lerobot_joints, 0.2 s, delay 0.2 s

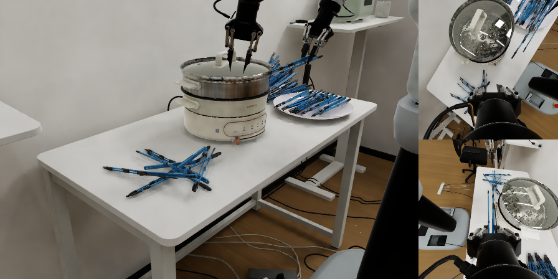R joints 64 35 -115 110 57 -14 -37, 423 -135 240, 9 51 -86, 99 0 10, 20. L joints -85 -70 135 -115 -113 25 9, 446 187 265, 20 -6 -98, -83 -54 -14, 33. Camera -132 948 483, 61 -69 -40, -75 -66 0
{"right_j1.pos": 64.3, "right_j2.pos": 34.6, "right_j3.pos": -114.5, "right_j4.pos": 109.6, "right_j5.pos": 57.0, "right_j6.pos": -14.1, "right_j7.pos": -37.4, "right_grip.pos": 23, "left_j1.pos": -84.9, "left_j2.pos": -70.3, "left_j3.pos": 135.2, "left_j4.pos": -114.6, "left_j5.pos": -113.4, "left_j6.pos": 25.4, "left_j7.pos": 9.0, "left_grip.pos": 37}

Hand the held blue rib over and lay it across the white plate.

{"right_j1.pos": 60.8, "right_j2.pos": 29.8, "right_j3.pos": -117.1, "right_j4.pos": 103.1, "right_j5.pos": 52.0, "right_j6.pos": -6.9, "right_j7.pos": -42.9, "right_grip.pos": 0, "left_j1.pos": -78.9, "left_j2.pos": -68.5, "left_j3.pos": 140.2, "left_j4.pos": -110.9, "left_j5.pos": -123.3, "left_j6.pos": 23.0, "left_j7.pos": 2.2, "left_grip.pos": 38}
